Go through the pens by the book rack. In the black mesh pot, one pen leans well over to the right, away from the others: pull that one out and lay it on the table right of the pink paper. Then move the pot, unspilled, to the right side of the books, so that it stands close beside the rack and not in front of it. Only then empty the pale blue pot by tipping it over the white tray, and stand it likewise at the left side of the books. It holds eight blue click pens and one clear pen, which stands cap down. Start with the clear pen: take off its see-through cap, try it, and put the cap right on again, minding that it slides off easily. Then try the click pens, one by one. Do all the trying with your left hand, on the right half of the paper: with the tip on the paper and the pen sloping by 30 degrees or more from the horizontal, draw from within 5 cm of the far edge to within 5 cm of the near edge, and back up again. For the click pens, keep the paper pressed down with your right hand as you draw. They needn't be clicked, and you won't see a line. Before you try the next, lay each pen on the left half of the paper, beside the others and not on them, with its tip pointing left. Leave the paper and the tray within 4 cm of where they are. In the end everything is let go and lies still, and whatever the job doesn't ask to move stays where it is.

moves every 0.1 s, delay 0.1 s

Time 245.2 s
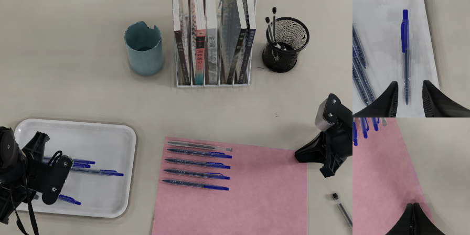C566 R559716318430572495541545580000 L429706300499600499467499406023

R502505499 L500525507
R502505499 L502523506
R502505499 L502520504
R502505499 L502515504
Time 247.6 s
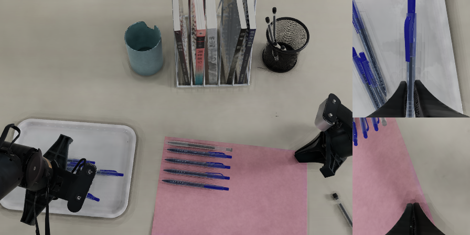C566 R559716318430572495541545580000 L441709303502599515464514408007

R502505499 L544490513515499491493
R502505499 L531491511512499493493
R502505499 L532491511510498491493
R502505499 L537491511510497489493
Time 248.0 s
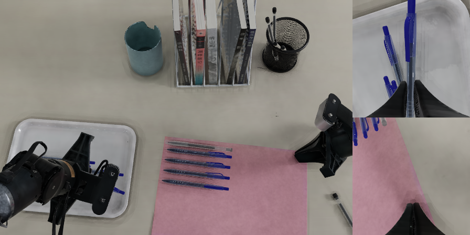C566 R559716318430572495541545580000 L452708306509596526466528410007

R502505499 L544490512510496487493
R502504499 L547491512509495485493
R502504499 L547491512508495484493
R502505499 L546490512507495484493
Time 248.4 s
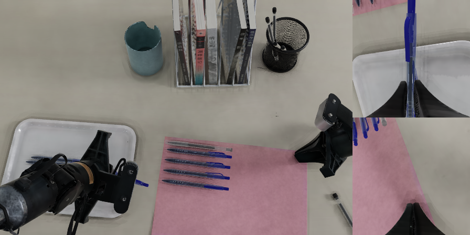C566 R559716318430572495541545580000 L464707308519592535473539412007

R502505499 L542489512505495484493
R502505499 L537489512504496485493
R502505499 L532490510503496487493
R502504499 L527490509503497489493
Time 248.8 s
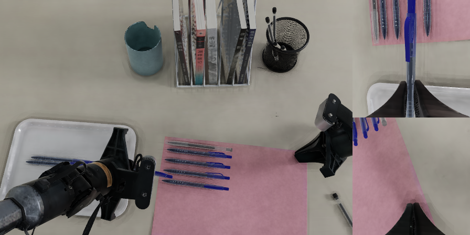C566 R559716318430572495541545580000 L476706311531586541485547413007

R502504499 L523491508502497491493
R502505499 L520491507502497492493
R502505499 L518491506502497493493
R503505499 L517491506502498493493
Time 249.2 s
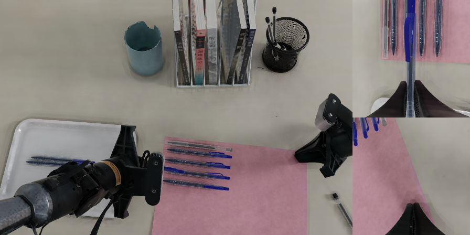C566 R559716318430572495541545580000 L481705312535583542490548413007

R502505499 L517492506502498493493
R502504499 L517492506502498493493
R502504499 L515491506501498493493
R502505499 L512491505501498495493
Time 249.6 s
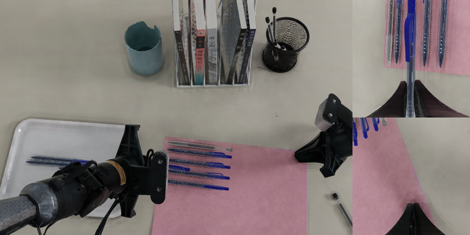C566 R559716318430572495541545580000 L485705312538582543494549413007

R502505499 L510492505501499496493
R502505499 L509493504502501497493
R502505499 L508493503502501497493
R502504499 L508493503502501497493
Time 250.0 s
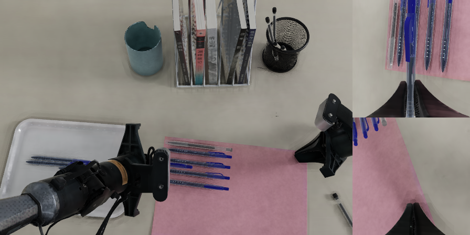C566 R559716318430572495541545580000 L486705313539581544496549413007

R502504499 L507494503
R502505499 L505495502
R502505499 L502497501
R502505499
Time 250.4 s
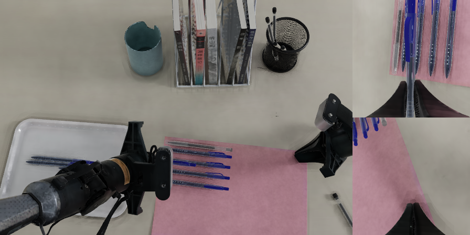C566 R559716318430572495541545580000 L487703313541580544497550413007

R502505499
R502504499
R502504499
R502505499
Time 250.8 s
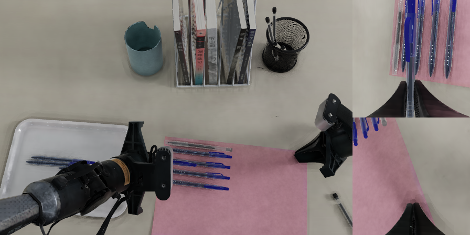C566 R559716318430572495541545580000 L487703313541580544497550413007

R502505499 L506499502500498497493
R502505499 L512498503499497495493
R502505499 L526497506498496489493
R502504499 L536499507496494484493
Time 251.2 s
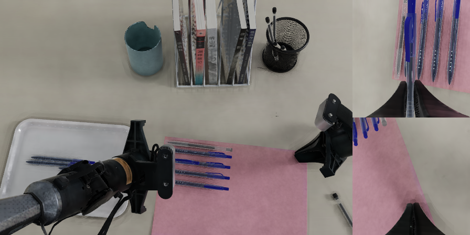C566 R559716318430572495541545580000 L490702314544578545500550414007

R502504499 L529500505497495487493
R502505499 L531500505496496486493
R502505499 L535500506495495484493
R502505499 L529500505495495486493
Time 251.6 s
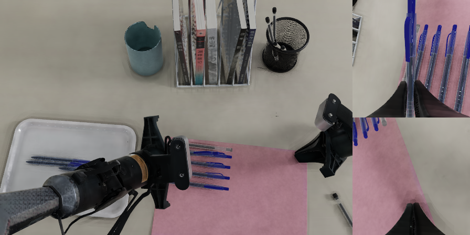C566 R559716318430572495541545580000 L501702316553571545513546412007

R502505499 L532499505494496485493
R502505499 L535500506493495483493
R502504499 L527501504494497487493
R502504499 L530500504494497486493
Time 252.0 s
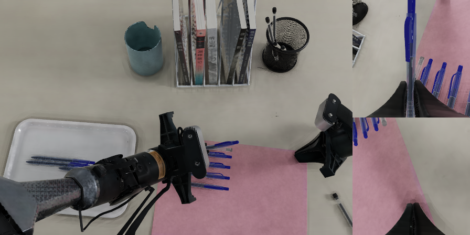C566 R559716318430572495541545580000 L511701318563564544526537411007

R502505499 L534499505492497484493
R503505499 L541499506490497480493
R503505499 L543498506489497479493
R502505499 L541499506489498479493
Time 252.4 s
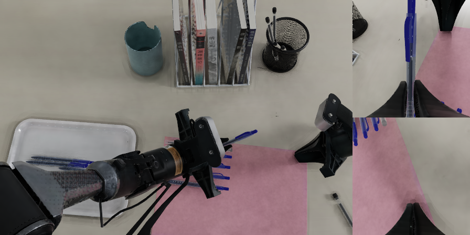C566 R559716318430572495541545580000 L523701320572555542535523409007

R502505499 L539499505489498480493
R502505499 L529505504491498484493
R502504499 L521511503493499489493
R502504499 L511516502496499494493
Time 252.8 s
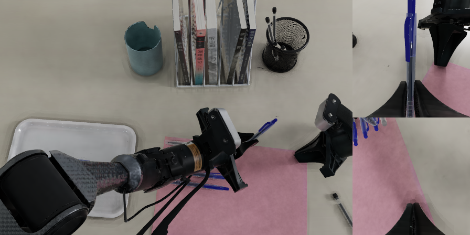C566 R559716318430572495541545580000 L535701322581543539541505409007

R502505499 L505518502498499497493
R502505499 L502513501
R503505499 L501509501
R502505499 L500506495500501500493
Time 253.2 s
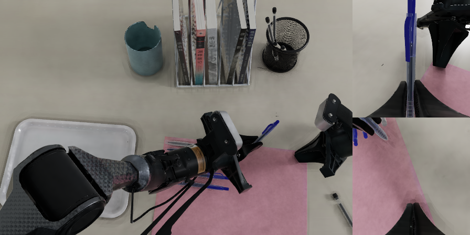C566 R559716318430572495541545580000 L537705322583541538541501409007

R502504499 L500505490
R502505499 L501506475500504502493
R502505499 L502507463500507502493
R502505499 L500507467500506502493
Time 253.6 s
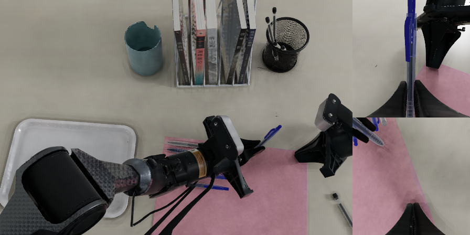C566 R559716318430572495541545580000 L538705318585539536538501408008

R502504499 L499507465499507502493
R502504499 L497507461499507502493
R502505499 L497507463500507502493
R503505499 L496508460500508503493
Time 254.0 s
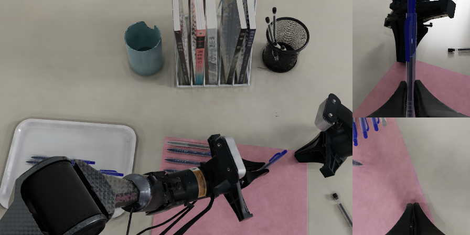C566 R559716318430572495541545580000 L539705309587539529532500405008

R503505499 L494508459500508503493
R502505499 L493508463500507503493
R502505499 L492507461500507503493
R502505499 L490508459500507503493
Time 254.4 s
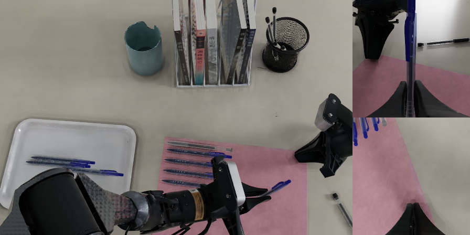C566 R559716318430572495541545580000 L539705294590539520522501402008

R502504499 L490508463500507503493
R502504499 L490508466500507503493
R502505499 L489508467499506503493
R503505499 L492509485499502503493
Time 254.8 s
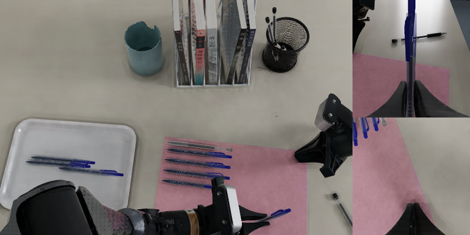C566 R559716318430572495541545580000 L537705283591539513513501401008

R503505499 L495510505500498503493
R502505499 L498510526500494503493
R502505499 L501510539500491503493
R502505499 L501510539500491504493
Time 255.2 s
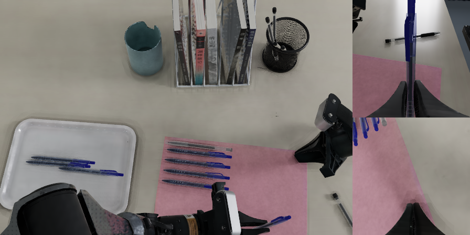C566 R559716318430572495541545580000 L538705283592538513513501401008

R502504499 L499510540499491504493
R502504499 L498510542499491504493
R502505499 L497510539499491504493
R502505499 L496510539499491504493
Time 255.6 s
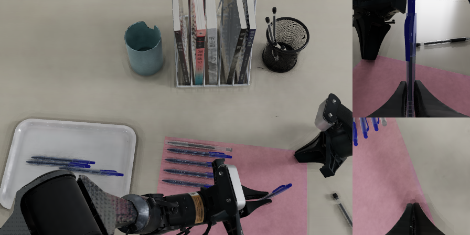C566 R559716318430572495541545580000 L539705296590538522523502403008

R502505499 L495511541498491504493
R502504499 L494510538498492503493
R502504499 L493510540498492503493
R502505499 L492510540499492503493
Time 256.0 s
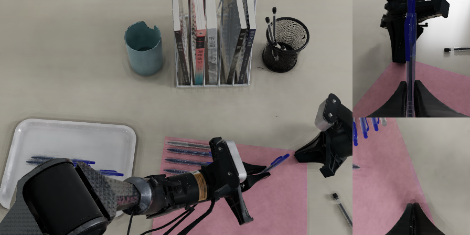C566 R559716318430572495541545580000 L540705308588538530532501405008

R503505499 L492511536499492504493
R502505499 L491509532499493504493
R502505499 L491507528498494504493
R502505499 L492508520498495503493
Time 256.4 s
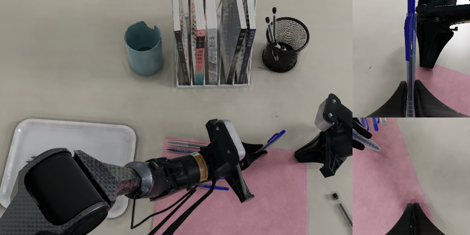C566 R559716318430572495541545580000 L539705319585539536538502408008

R502504499 L494497512499497503493
R502504499 L495488505499498503493
R502505499 L496484503
R502505499 L497481503
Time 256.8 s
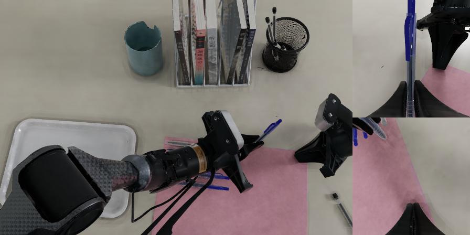C566 R559716318430572495541545580000 L538703323583541538541501409008

R503505499 L497489503
R502505499 L497496503
R502504499 L497500503
R502504499 L497501503
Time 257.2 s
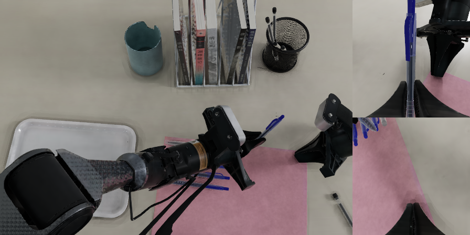C566 R559716318430572495541545580000 L538700322583541538541501409008

R502505499 L497500503
R503505499 L498499502
R502505499
R502505499
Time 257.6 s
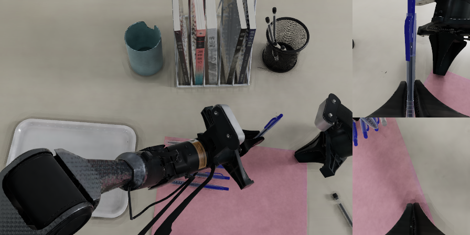C566 R559716318430572495541545580000 L537700323582542538541501409008

R502505499
R502504499
R502504499
R502505499
R503505499
R502505499 L498501498501500502493
R502505499 L496502496501500505493
R503505499 L489504491503500512493
R502504499 L483507488503500518493
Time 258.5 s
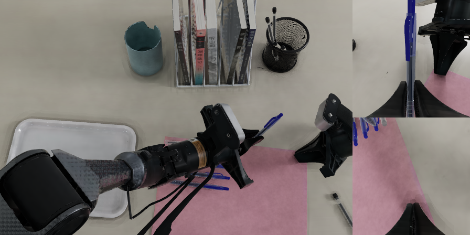C566 R559716318430572495541545580000 L537699323582542539542503409008

R502504499 L480510483504501523493
R502505499 L478511481503502524493
R503505499 L477511480502504525493
R503505499 L476511480501504525493
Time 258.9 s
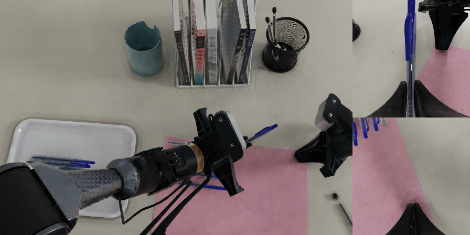C566 R559716318430572495541545580000 L530700320570559541538519409008

R502505499 L476511479500505525493
R502505499 L476511478499507525493
R503504499 L476510478497507524493
R502504499 L477508479496508523493
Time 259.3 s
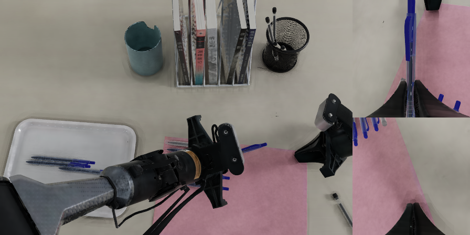C566 R559716318430572495541545580000 L521702314553576538525528408007

R502505499 L478507479494508523493
R503505499 L478507478493509523493
R503505499 L477508478490509522493
R502505499 L476509478488509521493
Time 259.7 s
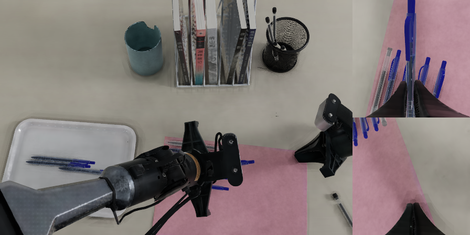C566 R559716318430572495541545580000 L514704309537588531512529405007

R502505499 L476508478486510520493
R503505499 L477509478485510520493
R502504499 L478512479484510518493
R502504499 L477515480484509517493
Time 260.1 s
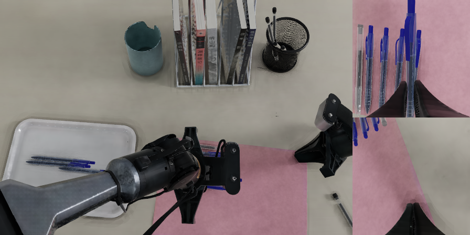C566 R559716318430571495541545580000 L506704303517597515494516401007

R502505499 L483521484487506512493
R503505499 L489527488491504508493
R503505499 L495528493494502505493
R502505499 L497527495496501503493
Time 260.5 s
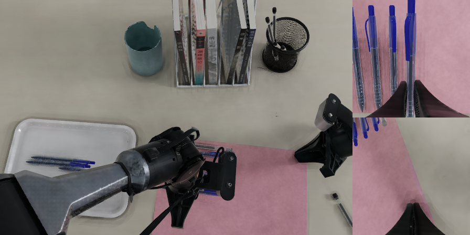C566 R559716318430571495541545580000 L501710299505600503486503401007

R502505499 L499521496
R502505499 L499517497
R502504499 L499512496
R502504499 L499510496
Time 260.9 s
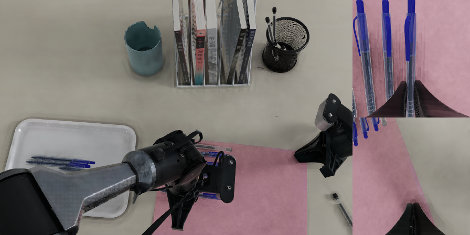C566 R559716318430571495541545580000 L501714299504600502486502401007

R502505499 L498508496498500501514
R503505499 L498508496498500501510
R503505499 L498508496498500501506
R502504499 L498508496
